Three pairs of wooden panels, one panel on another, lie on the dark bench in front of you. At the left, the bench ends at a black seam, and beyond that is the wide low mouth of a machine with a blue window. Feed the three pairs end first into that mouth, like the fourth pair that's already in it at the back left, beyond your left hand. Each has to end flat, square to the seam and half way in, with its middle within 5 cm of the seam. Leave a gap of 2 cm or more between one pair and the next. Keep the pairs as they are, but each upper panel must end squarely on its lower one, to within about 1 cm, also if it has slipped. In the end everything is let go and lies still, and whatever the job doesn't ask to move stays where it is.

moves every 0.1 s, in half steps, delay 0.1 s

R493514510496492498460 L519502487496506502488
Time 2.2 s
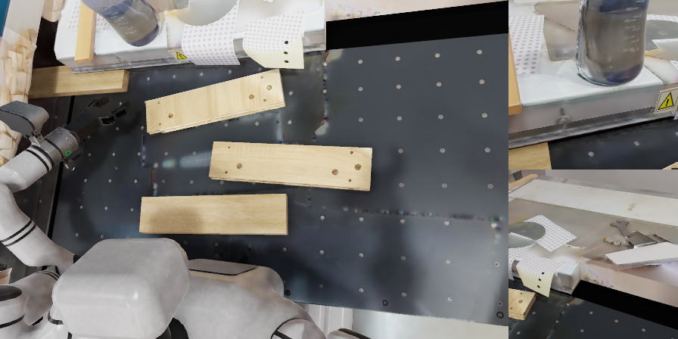C571 R553597276474558578594497533062e559594189 L370660331526559576595498469062e360644229

R483530521490484495460 L541504474490514503488
R472546538483476491471 L570506458484524507492
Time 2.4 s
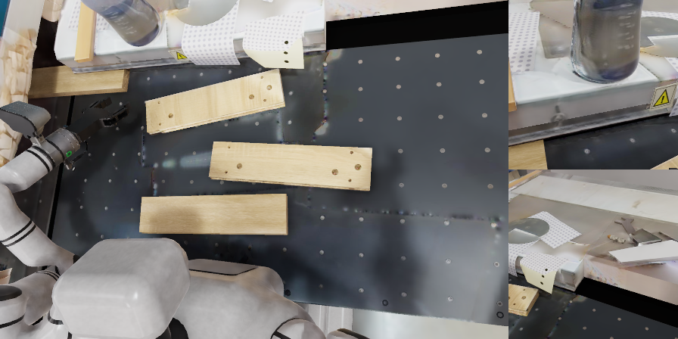C571 R551601278471561574592497539031e560593191 L374660328529562573594497465052e360643230

R465558548481470487489 L585506449480530509500
R461566556481464483500 L601506440479536511500
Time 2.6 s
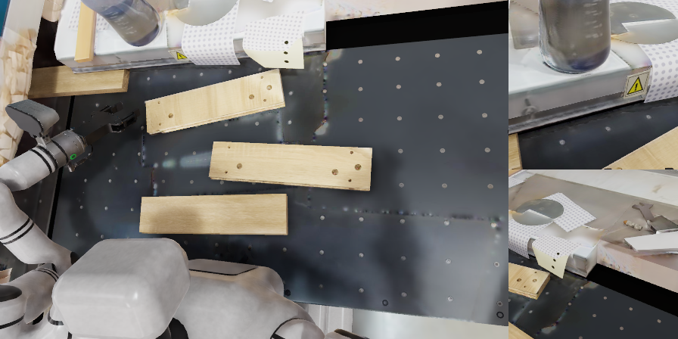C571 R548608283466568565587496549021e562592197 L383662323535568564590496456050e358642233

R457572562481460479500 L604506434479538515500
R456572565481458477500 L608508432479538517500
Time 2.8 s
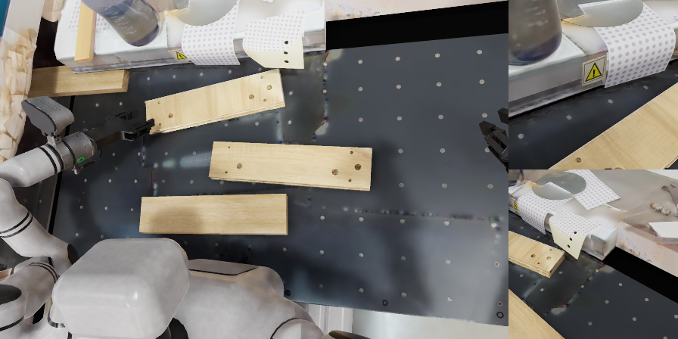C571 R543617289462575554579495562020e564589206 L394663315539575553583496445050e357640238

R456570565483458477500 L608508434481538517500
R456568567487460477500 L611508436483540519500
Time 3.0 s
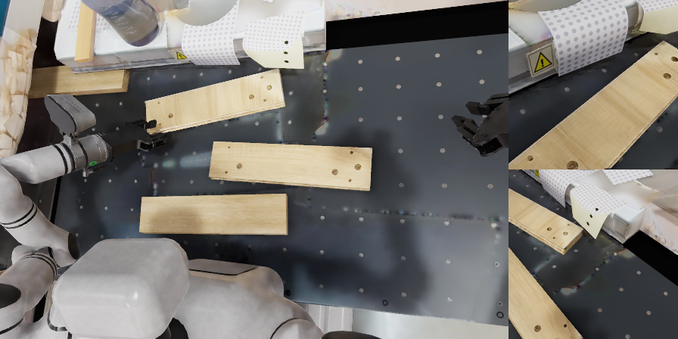C571 R539626295462583541568494573020e565587216 L405664308540582541575496435050e359638246

R454570567489460477500 L611510436483540521500e521458589
R454574567491460476500 L613512436483540521500e533452590
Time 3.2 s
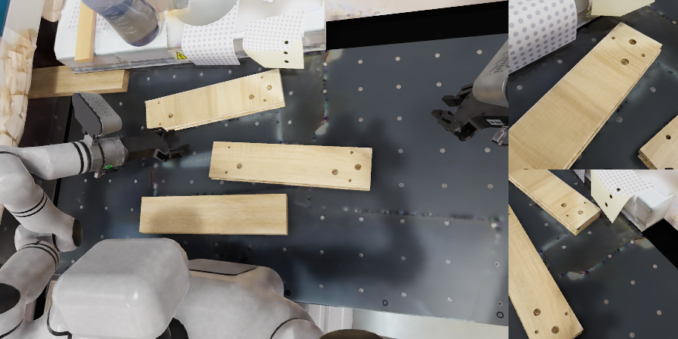C571 R535634301464588531556493583020e564587228 L418666300540587529566495425050e361634254

R452576567493460476500 L605512438487540523500
R452578565495460474500 L609514436487540523500
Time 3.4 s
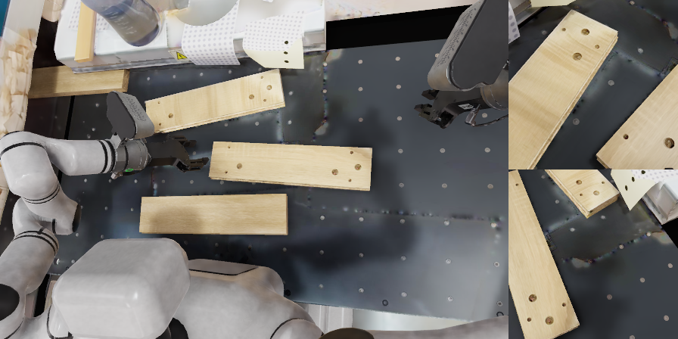C571 R531643307469592523542492590020e561588239 L428668294535592519556496417050e368630263

R451580563495462474500 L614516433487540523500e598452575
R451582561497462476500 L614518431489540523500e606442564
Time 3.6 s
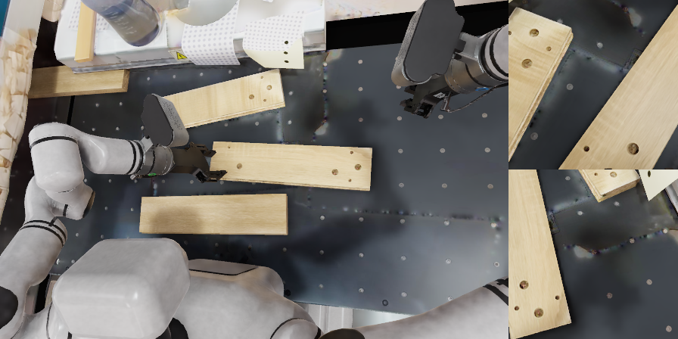C571 R528652313476596517528490595020e555590249 L439670286529595509544495410050e377625271

R449584561499462476500 L613516436491540523500
R453578555499466478500 L612520432491538525500
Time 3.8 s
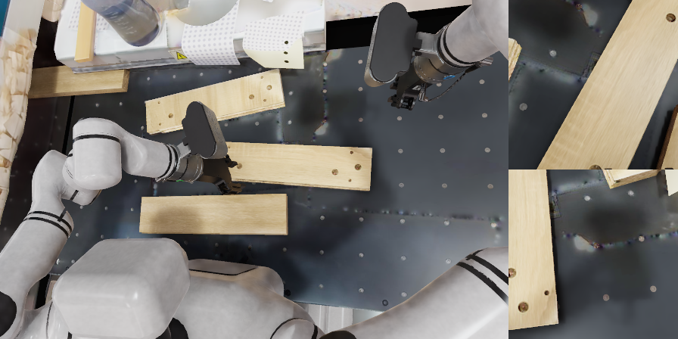C571 R524661319483598513514489598020e549593258 L450672280521598502532495405050e390620276

R457572551501468480500 L614524427493538526500
R466558540501476484500 L606522432495536524500e640428492
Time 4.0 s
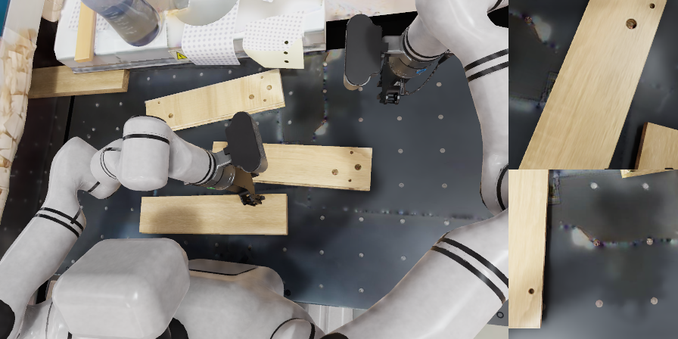C571 R520668324489599512501488599020e543595264 L461675273512599497519495402050e404615276

R472544530501482488500 L597522436497534524500e633420474
R485522515502492494500 L574514458499524518500
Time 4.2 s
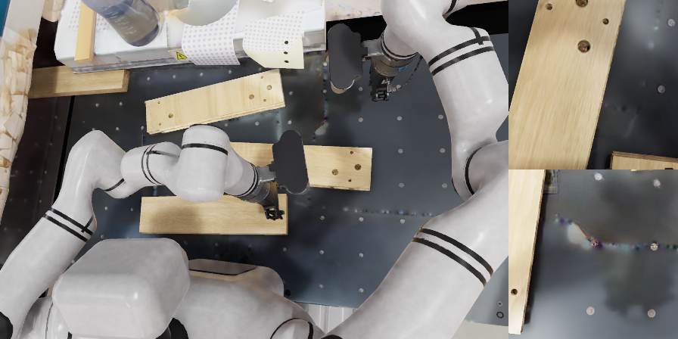C571 R517673327493599512494488599020e539597267 L471677267503600495507494400050e417608274

R492506504 L554514463501518514500
L527508478500510508500
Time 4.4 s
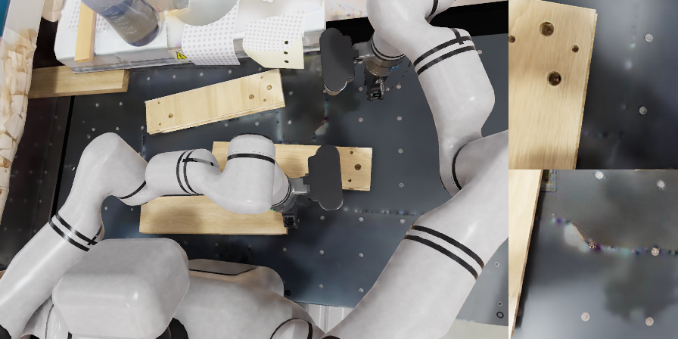C571 R517674328494599512493488599020e537598268 L477679264498600495501495400050e426603270

L509502489e514484493
Le500490504
